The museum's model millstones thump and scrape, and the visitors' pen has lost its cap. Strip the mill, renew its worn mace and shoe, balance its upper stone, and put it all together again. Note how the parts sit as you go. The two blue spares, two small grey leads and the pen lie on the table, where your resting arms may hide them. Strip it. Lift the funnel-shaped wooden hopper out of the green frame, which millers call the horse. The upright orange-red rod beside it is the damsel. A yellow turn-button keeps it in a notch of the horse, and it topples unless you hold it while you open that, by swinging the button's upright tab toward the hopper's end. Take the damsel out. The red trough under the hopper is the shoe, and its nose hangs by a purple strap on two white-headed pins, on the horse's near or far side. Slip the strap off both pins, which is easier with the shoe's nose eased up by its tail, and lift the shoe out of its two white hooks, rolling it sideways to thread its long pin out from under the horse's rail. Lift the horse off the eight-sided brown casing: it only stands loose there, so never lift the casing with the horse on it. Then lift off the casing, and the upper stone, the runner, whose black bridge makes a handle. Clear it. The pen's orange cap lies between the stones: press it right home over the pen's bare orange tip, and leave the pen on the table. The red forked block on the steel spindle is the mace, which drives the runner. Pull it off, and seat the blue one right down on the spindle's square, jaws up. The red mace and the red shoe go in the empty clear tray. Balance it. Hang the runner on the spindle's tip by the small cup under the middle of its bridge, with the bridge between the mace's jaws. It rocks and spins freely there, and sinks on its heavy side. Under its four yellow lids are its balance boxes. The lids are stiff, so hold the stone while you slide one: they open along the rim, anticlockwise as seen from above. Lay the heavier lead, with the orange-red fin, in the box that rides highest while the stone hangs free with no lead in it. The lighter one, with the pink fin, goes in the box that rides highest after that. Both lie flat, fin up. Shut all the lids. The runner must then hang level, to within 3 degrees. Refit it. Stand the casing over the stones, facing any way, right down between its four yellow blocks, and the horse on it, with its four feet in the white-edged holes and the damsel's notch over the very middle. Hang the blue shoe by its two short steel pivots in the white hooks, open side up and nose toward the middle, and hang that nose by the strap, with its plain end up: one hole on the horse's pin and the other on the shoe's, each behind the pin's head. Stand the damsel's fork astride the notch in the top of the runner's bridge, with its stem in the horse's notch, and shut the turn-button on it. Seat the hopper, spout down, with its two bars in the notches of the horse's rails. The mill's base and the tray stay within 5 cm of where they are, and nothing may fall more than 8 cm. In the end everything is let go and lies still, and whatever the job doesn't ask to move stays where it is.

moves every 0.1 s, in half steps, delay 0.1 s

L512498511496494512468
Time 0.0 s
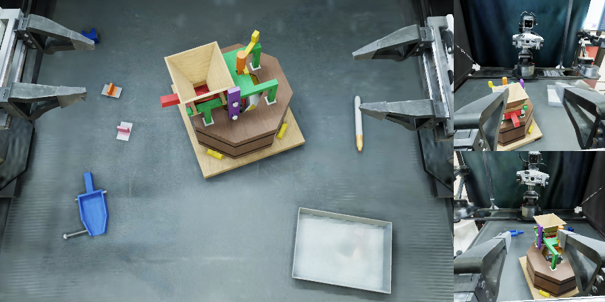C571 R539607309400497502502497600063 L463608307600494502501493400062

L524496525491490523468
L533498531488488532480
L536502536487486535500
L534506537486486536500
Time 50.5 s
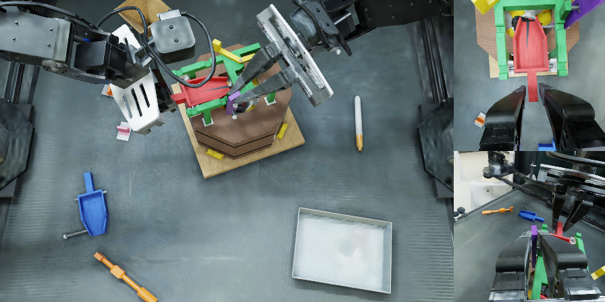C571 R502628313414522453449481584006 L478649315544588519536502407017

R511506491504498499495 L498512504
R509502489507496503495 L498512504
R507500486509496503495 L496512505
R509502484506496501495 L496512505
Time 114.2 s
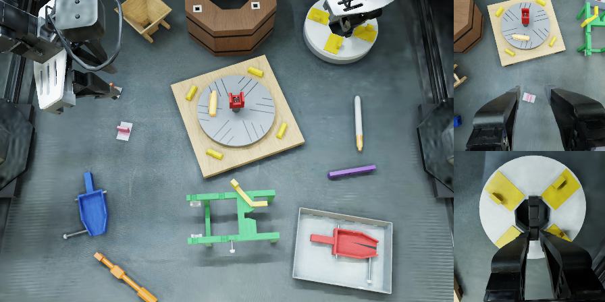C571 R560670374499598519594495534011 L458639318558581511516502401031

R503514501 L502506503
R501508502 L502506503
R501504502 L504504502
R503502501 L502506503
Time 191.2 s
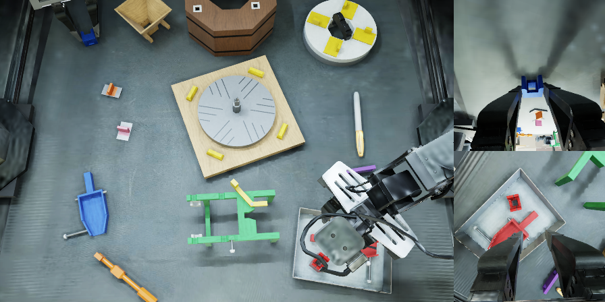C571 R542663271469594484438493578029 L430683370511592462595501531026

R502470554498524511500 L505510497
R502470554497524509500 L507478500500504500490
R506470559495528511500 L507450503502502499490
R503470555495526511500 L510440508
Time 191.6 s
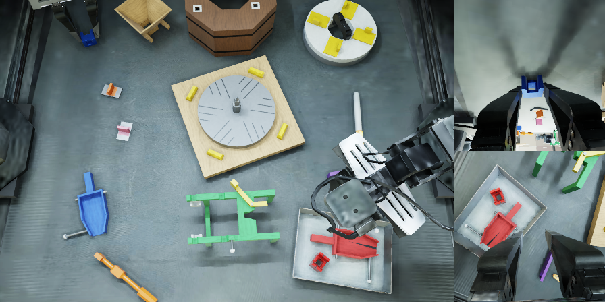C571 R543657280460591487451490586029 L430681370511591460595502531026

R503474555497526509500 L511430509
R505474554498524508500 L511422505
R503470558497528509500 L512412504504502499490
R505468562497528509500 L524416496513504501490
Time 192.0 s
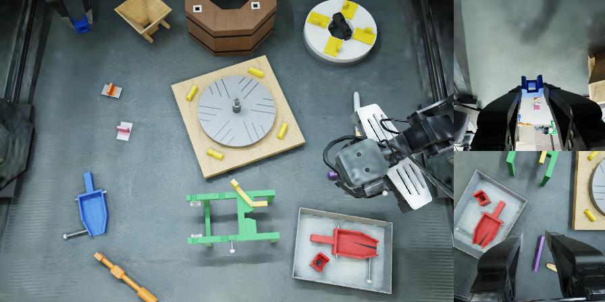C571 R544651289453588491465490593029 L430669370512591461595501532027

R506468566495530511500 L536420488519506504490
R506472559497528509500 L542432487521506503490
R506470563497530509500 L553452479527506504490
R508466569495532511500 L562472471532506505490
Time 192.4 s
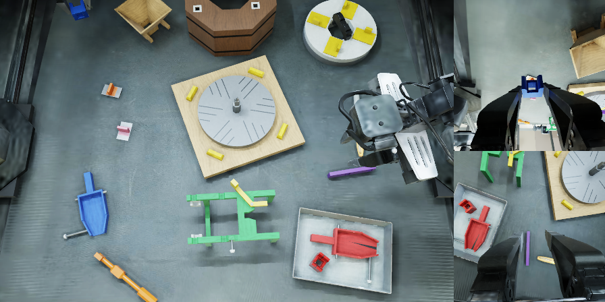C571 R545645299446584498481491598029 L435657368509595470595501531027

R506474559497528509500 L553486475527508504490
R502470557497528509500 L552498470525510505490
R499462556496526512500 L553502475529506507490
R497462557496526512500 L550502474528506506490
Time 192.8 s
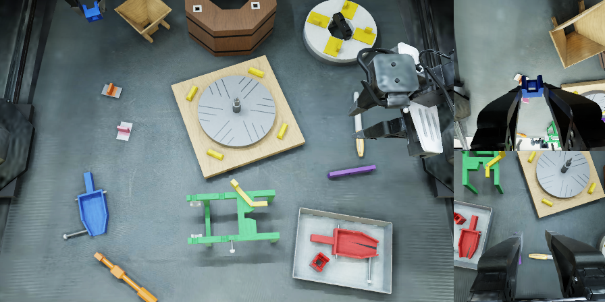C571 R546639309440580505498493600029 L443654364505599485595499530027

R499460563496530512500 L559500470529510504490
R504456567496530512500 L559502470533508507490
R502462557497526509500 L551502476528508506490
R497476535499514506500 L559502473531510506490
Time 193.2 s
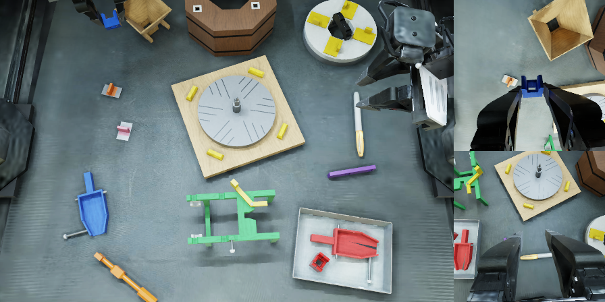C571 R548633319436576513516496599029 L453655359502600503596497528026

R493488512 L564502474533506507490
R492490506 L557502477528508506490
R492492506 L564500474531512506490
R492492506 L567500475534508508490
